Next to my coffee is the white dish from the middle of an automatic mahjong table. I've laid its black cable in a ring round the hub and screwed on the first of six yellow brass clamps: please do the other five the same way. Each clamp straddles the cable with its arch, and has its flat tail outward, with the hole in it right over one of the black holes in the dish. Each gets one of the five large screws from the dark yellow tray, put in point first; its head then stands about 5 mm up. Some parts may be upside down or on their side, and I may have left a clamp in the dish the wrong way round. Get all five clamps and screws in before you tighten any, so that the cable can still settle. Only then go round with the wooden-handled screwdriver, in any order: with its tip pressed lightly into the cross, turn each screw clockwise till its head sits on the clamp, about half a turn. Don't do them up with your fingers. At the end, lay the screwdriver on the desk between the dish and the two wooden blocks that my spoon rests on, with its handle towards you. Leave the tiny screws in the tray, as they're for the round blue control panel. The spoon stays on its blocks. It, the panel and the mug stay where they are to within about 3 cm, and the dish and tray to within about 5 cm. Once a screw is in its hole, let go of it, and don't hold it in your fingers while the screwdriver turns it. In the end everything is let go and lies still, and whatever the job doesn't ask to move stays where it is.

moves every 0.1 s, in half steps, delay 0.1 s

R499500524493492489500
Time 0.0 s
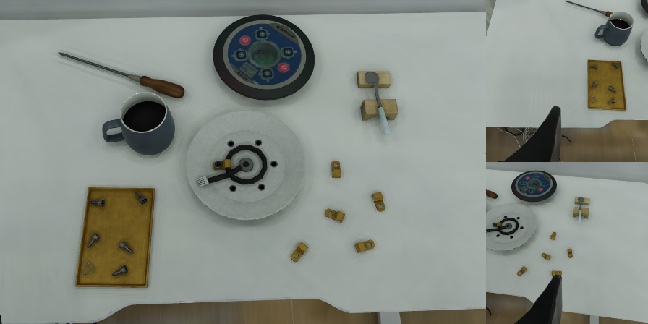C566 R581625279488562578599499516100 L433628269498566575600499504100

R497498549486482476500
R497502569482474468500
R496502579482470465500
R495510580483468466500
R495516580486466466500
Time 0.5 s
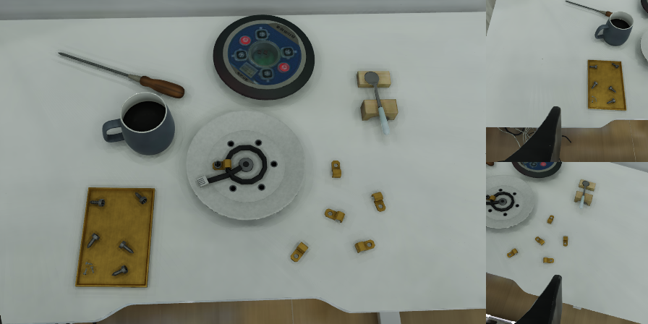C566 R581628289489576565594486533100 L433628269498566575600499504100

R493530576486464469500
R491538572485462470500
R487546564486460473495
R485552557484462475495
R481558549485460478493
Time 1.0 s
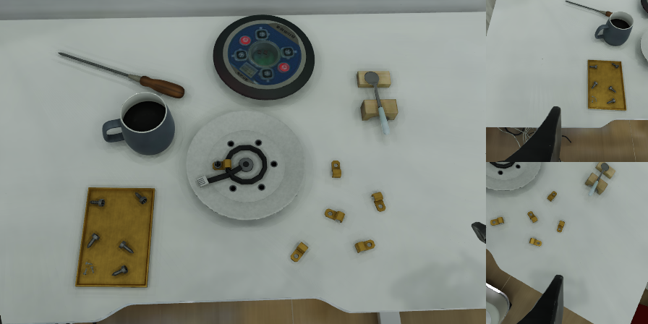C566 R579637302490586551577475558096 L433628269498566575600499504100

R482562542482460478495
R481568533482458478492
R479570529482458478494
R479572524483456479490
R478576518482456481492
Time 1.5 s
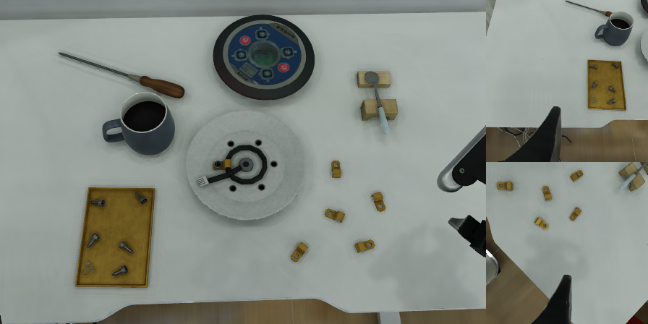C566 R575651308491594534555476580083 L433628269498566575600499504100

R476578514482456481488
R474580510481456482492
R474580507482454484488
R473580509484454485492
R470580512486452489488
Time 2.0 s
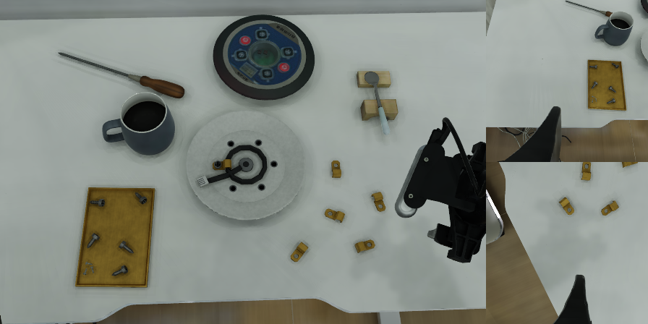C566 R570667308494598517529485595066 L433628269498566575600499504100

R469580516487452490491
R478552515493466492495
R476554514495466493491
R474564513494464495491
R479554514495468496495
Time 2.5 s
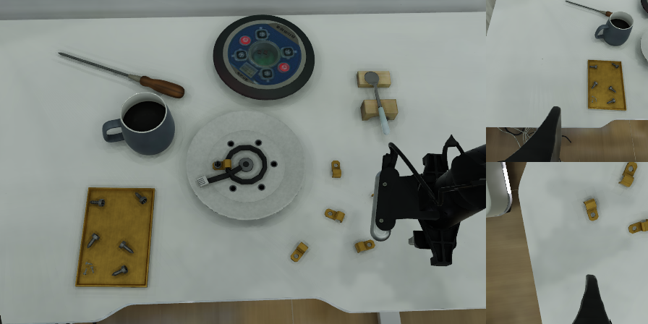C566 R565683309498600506499494600047 L433628269498566575600499504100

R477558513495466496490
R473566512495464496491
R476556511495468496495
R480556512498472499494
R484556510498476499494
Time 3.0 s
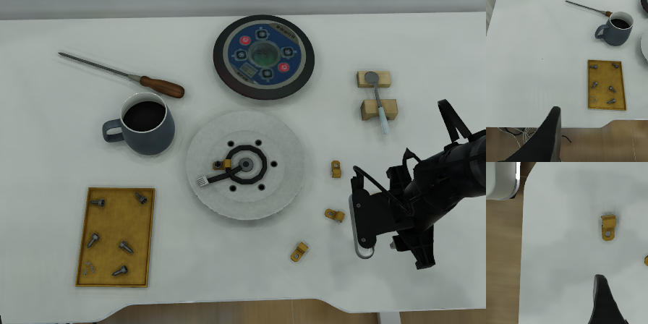C566 R562695309499600500479500598035 L433628269498566575600499504100

R484556510500478500500
R487544510500484500500
R490536510502488501500
R494532508502492501500
R495530506
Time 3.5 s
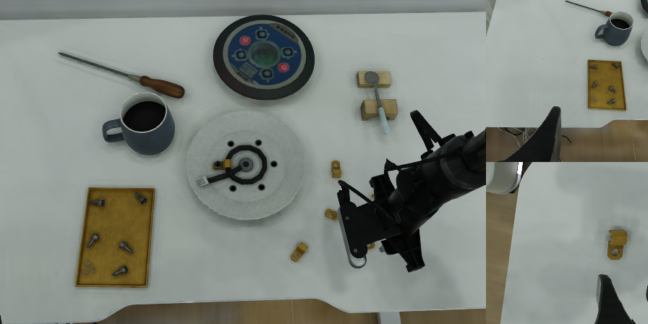C566 R560704310499600499470501595033 L433628269498566575600499504100

R495526506
R497522508
R497520508
R497520508
R497520508
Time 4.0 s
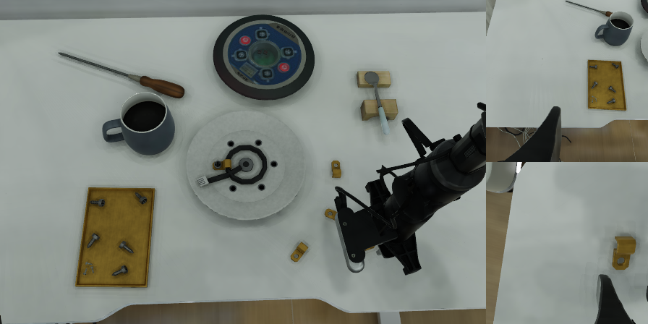C566 R560708310499600499469501595033 L433628269498566575600499504100

R495514506
R497508508
R497506508
R496504505
R496504505
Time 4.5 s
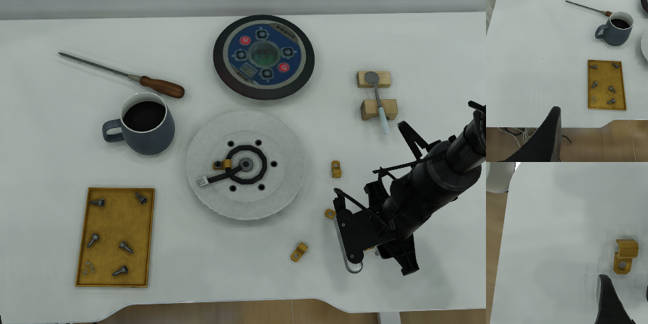C566 R560709310499600499469500595033 L433628269498566575600499504100

R496504505
R496504505
hold
hold
hold
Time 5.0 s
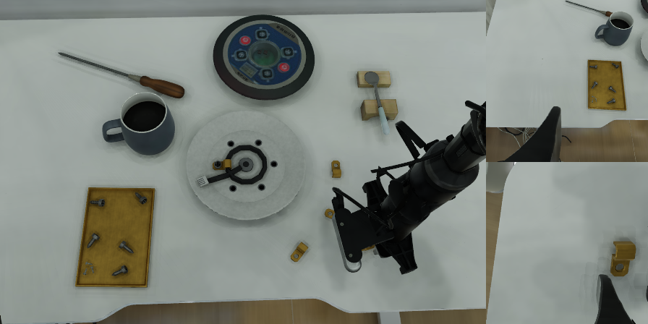C566 R559710310499600500468500595033 L433628269498566575600499504100

hold
R500506500
R498512499
R497516500
R497518500
R497514500
R497512500
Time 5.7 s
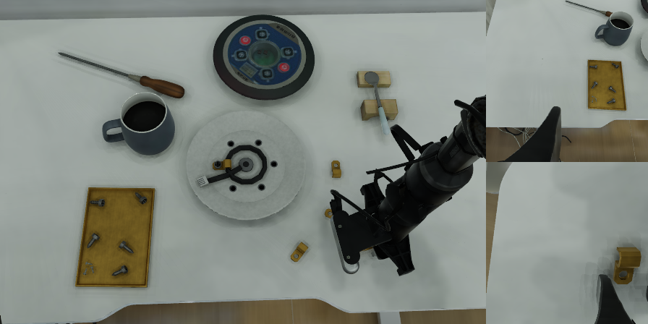C566 R559713310499600499468500595033 L433628269498566575600499504100

R499512502
R500508500
hold
hold
hold
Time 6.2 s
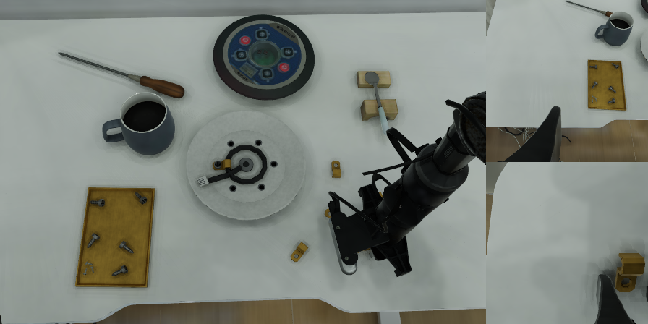C566 R559714310499600499468500595033 L433628269498566575600499504100

R503502500
R504504501
R503506500
R500506500
R502504501
hold
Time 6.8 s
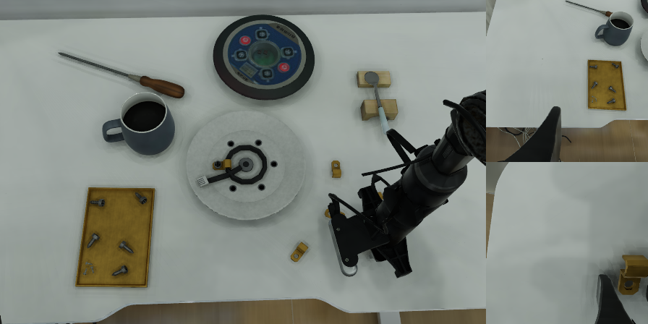C566 R559715310499600499467500594032 L433628269498566575600499504100

hold
hold
hold
hold
R499502502500500500476
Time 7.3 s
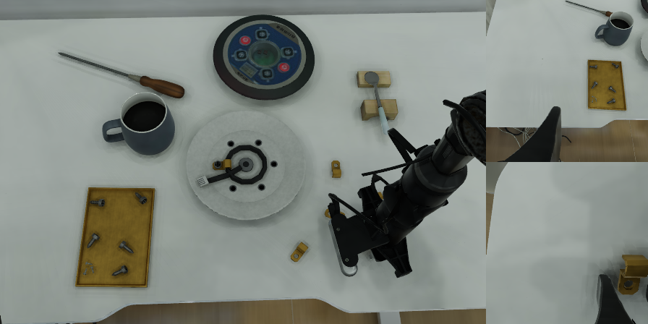C566 R559715310499600499467500594032 L433628269498566575600499504100

R499502502500500500476
R500502500500500500488
R500502503500500500494
R500502503500500500494
R500502503500500500494
R499456502501498498490
R502412501
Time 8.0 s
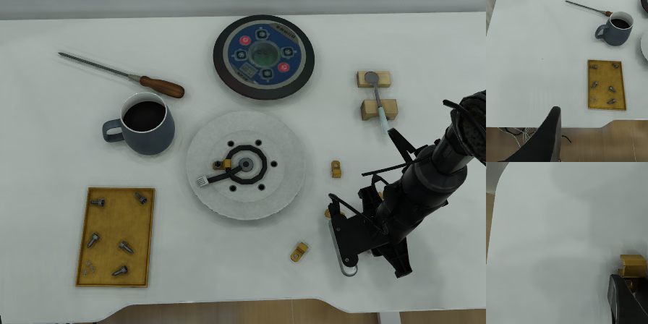C566 R559714311498600500468500595015 L433628269498566575600499504100

R480408515498502499490
R464428520494504498490
R459454519493506499490
R446468536497508500490
R440478544497510500490
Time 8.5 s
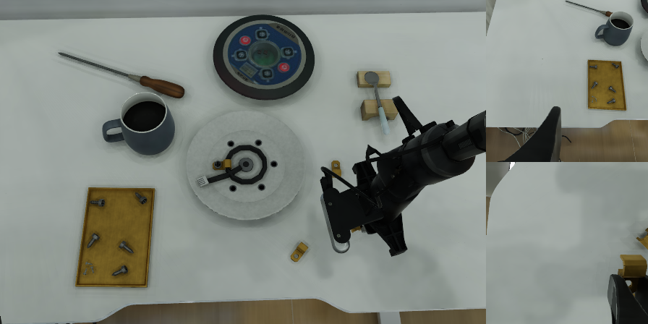C566 R552702317498600500470499595015 L433628269498566575600499504100

R435484550497512498490
R458490528495510496490
R457492525495512496490
R452494531495512496490
R440492544495514496490
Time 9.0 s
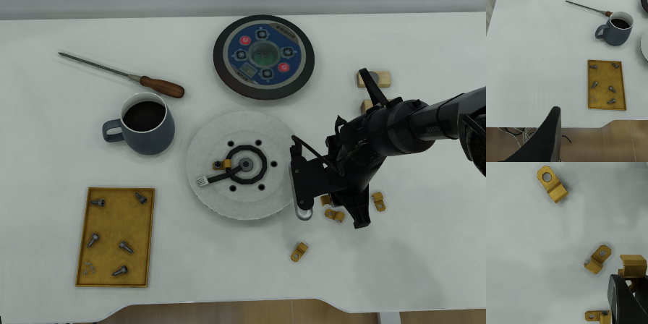C566 R541701327498600500478499598015 L433628269498566575600499504100

R458492530497510498490
R459490529497510498490
R453492534498512496490
R442490544498514496490
R458490530498512496490
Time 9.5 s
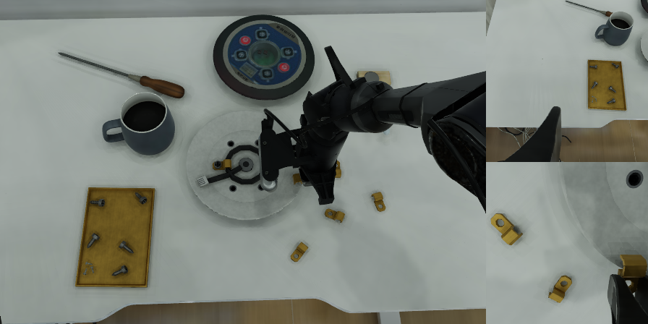C566 R531701336498600500485500599015 L433628269498566575600499504100

R464490525498510496490
R468494521498510496490
R467492522500510497490
R472492519500508497490
R478490515500506497490
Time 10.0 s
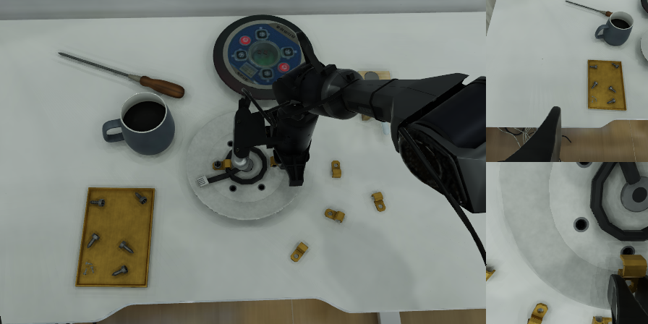C566 R522701343498600501494499600015 L433628269498566575600499504100

R487490507
R493496502
R496502499
R497506500
R498506499
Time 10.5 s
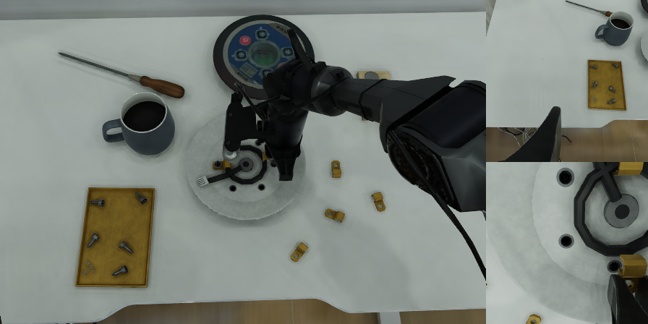C566 R520703345499600501496499600015 L433628269498566575600499504100

R498506499
R498506499
hold
R497494500
R498494499
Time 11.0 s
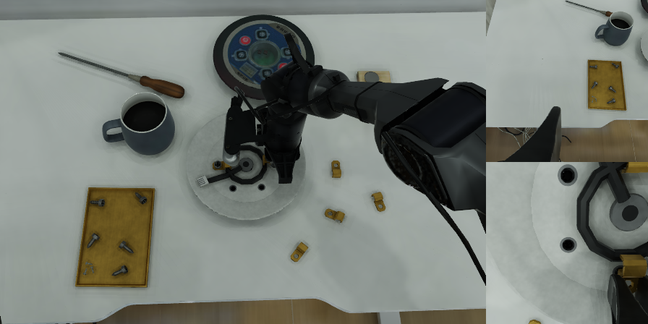C566 R520705344500600500496500600015 L433628269498566575600499504100

R498494499
R498494499
R498494499
R498494499
R498496499
R499496502
R499496502
R499496502
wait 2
R498494496
R498492493
R498492493
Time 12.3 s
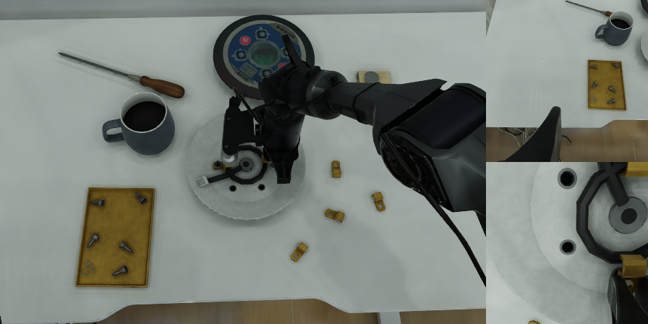C566 R519705344500600500495500600015 L433628269498566575600499504100

R499492494
R502496497
R504498495
R504498495
R504498495
R504498495
R504498495
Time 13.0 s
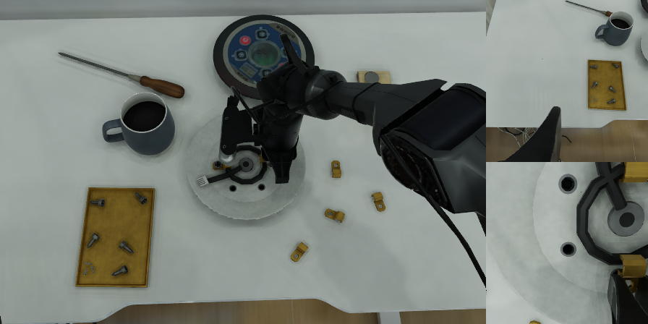C566 R519704344500600501495499600015 L433628269498566575600499504100

R502500497
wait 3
R502502501
R502504501
R502508501
R502512501
R502516501
R502520501
R503522500
R503524500
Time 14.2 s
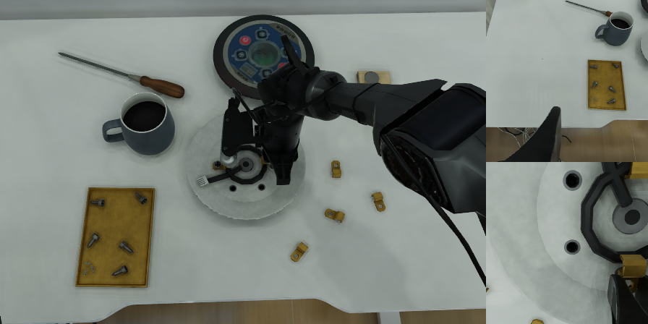C566 R519704343500600500495500600015 L433628269498566575600499504100

R502520501
R500516503
R502514501
R502514501
R500514500
R500514500
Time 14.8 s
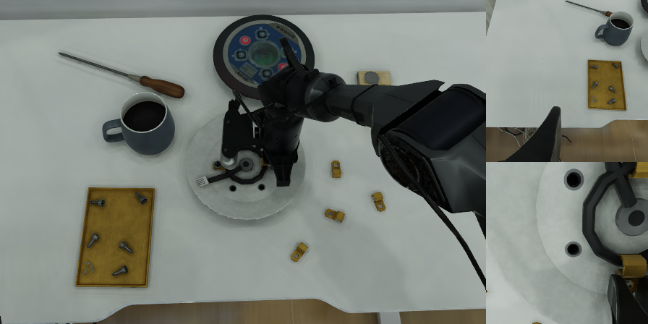C566 R519705344500600500495500600015 L433628269498566575600499504100

R501512498
R502506501
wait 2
R499496502
R499492502
R499494502500500500514
R499494502500502500512
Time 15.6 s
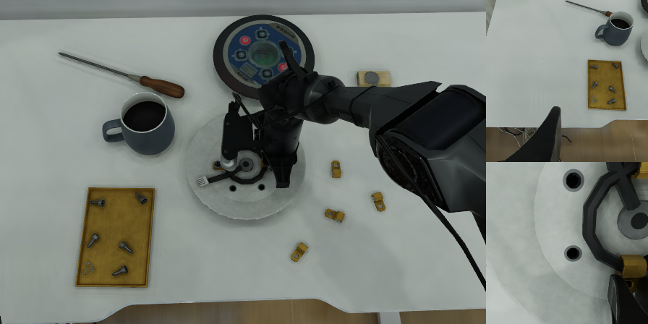C566 R519707343500600501495499600016 L433628269498566575600499504100

R500494500500502500509
R499492502
R499492502
R499494502
R499490502 L501480521491500498500
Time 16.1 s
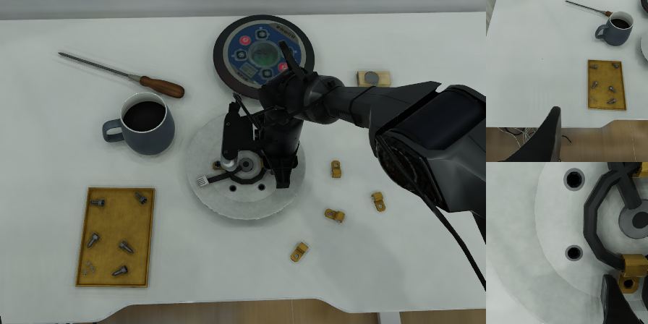C566 R519707343500600500496500600026 L433628269498566575600499504100

R498488503 L499460543482500496500
R498486503 L500444558481500495500
R496480505 L503448574481500495500
R496474505 L504458582481500495500
R496472505 L504466588481500495500
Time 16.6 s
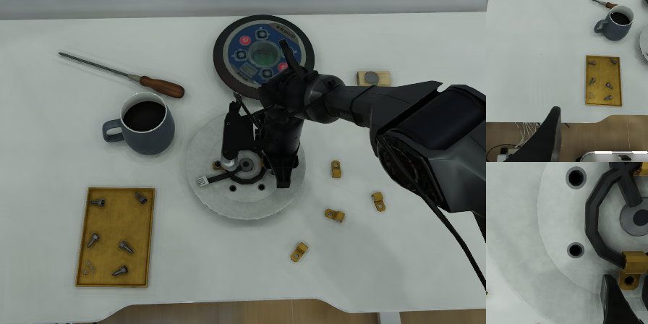C566 R520705343501600500496500600026 L432621279499577564600498504100

R498478503 L505476565488498496500
R512478497502508501500 L512490566490500497500
R529478492500516500500 L518504573487502497500
R541476487498522499500 L518510586483502499500
R536484493500518500500 L515506568488502498500
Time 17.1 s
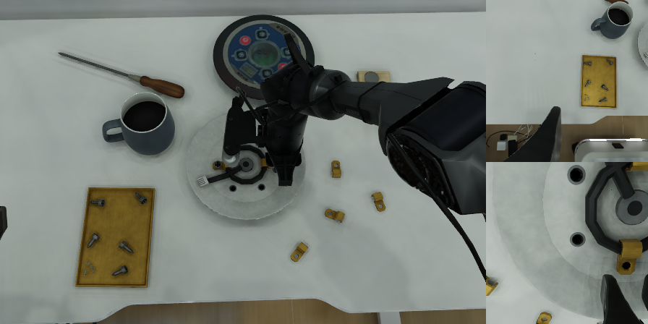C566 R522701341501600499502501600026 L435620293501585553600496504100

R541490494500520500500 L524514563488504498495
R546496493500524500500 L537522563483510499495
R553498491500530500500 L544530570480512499500
R541498494502524501500 L532522553486508499500
R542498495502526501500 L542528541487512500494
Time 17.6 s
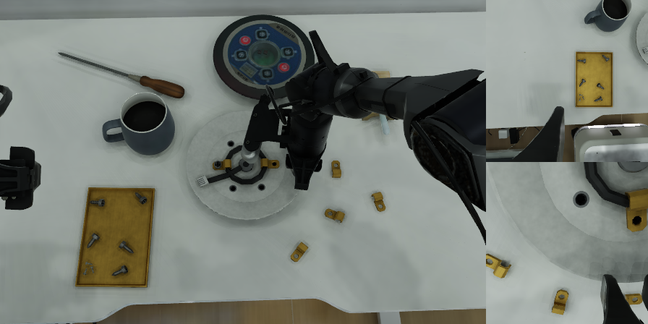C566 R531700339503600497518503598026 L440626306503591540600497499095

R546498493502528501500 L554538532484518500494
R553498491502532501500 L564544533482522501500
R556500491502534501500 L568550523482522501493
R553500491502534501500 L571552513482524501493
R553500491502534501500 L576554504482526501500
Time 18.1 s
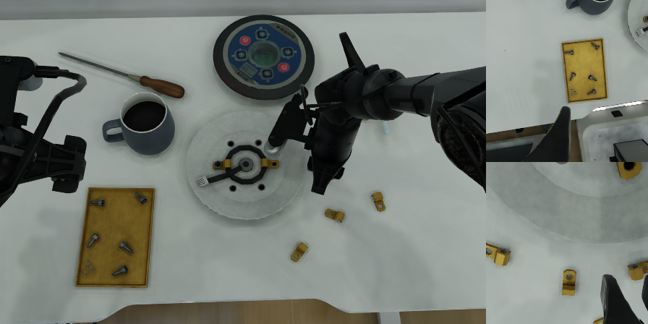C566 R540700337503600496535503593026 L450634310506596528599498486085

R551498490503532502500 L576554501483524502493
R551498490503532502500 L577554500482524504493
R550498491503532502500 L577554500483522505500
R535498495503526502500 L558538500489516501500
R535498495502526501500 L557540499490514503493
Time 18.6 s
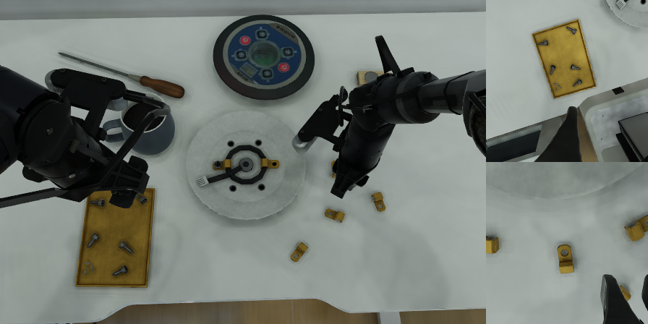C566 R550700334502600496554502584026 L464646310505599514595499469077

R537498491504528501500 L562544499489516504493
R546500490504532501500 L572552499488518506500
R536500493502524501500 L557540499492514504500
R535500495502524501505 L557542499493512502492
R539498493503526502505 L560546499492512504492
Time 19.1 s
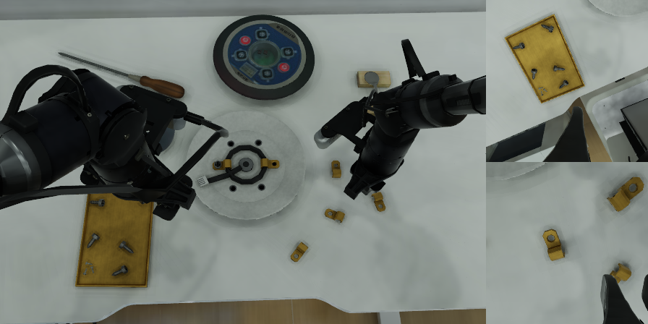C566 R557701332502600496569501573027 L475655309503600505591500458068

R544498489504532501500 L571554498492516504500
R535498492504524501500 L555540498495512503500
R532500492503526502500 L555540498496510502493
R536500493503526502500 L561544497496510502493
R543500491504530501500 L571554498495512503500
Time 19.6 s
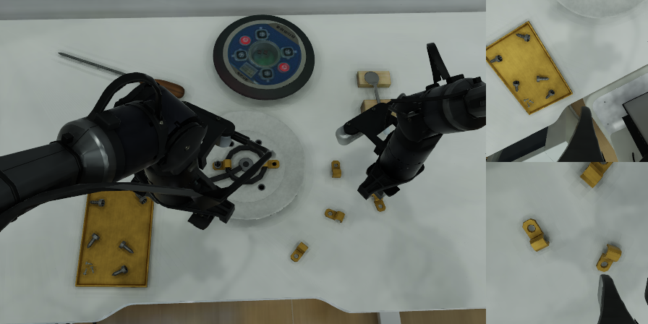C566 R565701330502600497581501559030 L488665308499600500586501449057

R535498492503524500500 L557542496498510503500
R532498492504526501500 L557542496499510502493
R535498492504526501500 L559546496499510502493
R542500490504530501500 L569554496499512502500
R535500492503524502500 L554542497499508502500
